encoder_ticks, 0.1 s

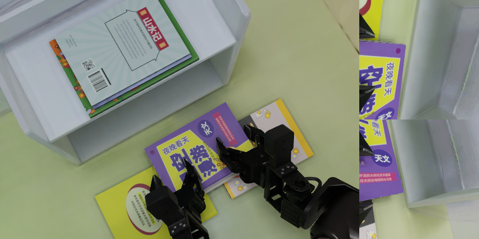R joints 25 -25 29 -102 -35 5 -18, 345 -126 53, 80 24 -55, 11 -96 -26, 66. L joints 5 21 -65 -87 47 -20 51, 317 24 45, 82 -6 -57, 13 -95 28, 67. Camera 207 45 1086, 20 -7 -98, -33 -94 0
2329,1763,2376,892,1653,2108,1848,66,2107,2292,1303,1053,2581,1815,2632,67

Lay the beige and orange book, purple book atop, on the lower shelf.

2242,1844,2424,947,1668,2155,1839,62,2083,2327,1337,1038,2629,1821,2599,62
